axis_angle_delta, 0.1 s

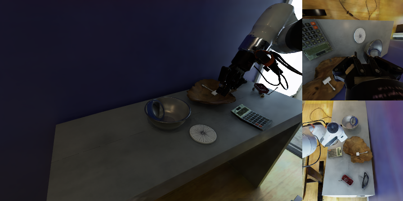R 449 245 141, 7 51 -86, 19 84 51, 31. Camera 138 763 436, 74 -43 -53, -51 -86 -2

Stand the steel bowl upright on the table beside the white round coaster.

position: 2.3 2.5 0.2; rotation: -0.84 0.15 -0.52 8.5; gripper: 3.2
